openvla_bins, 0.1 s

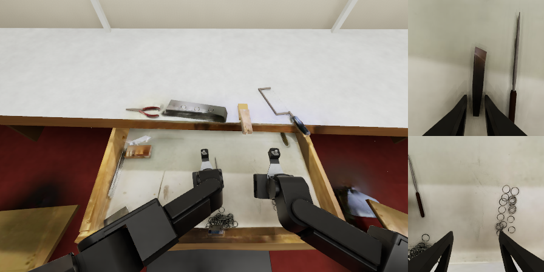R 200 158 584, 2 21 98, 100 2 -3, 59. L 11 172 698, -3 26 97, 99 -11 6, 22. Base. Camera 710, 0 -49 -87

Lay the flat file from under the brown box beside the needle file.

128 128 128 128 128 128 154 128 126 128 129 128 127 61 128 128 128
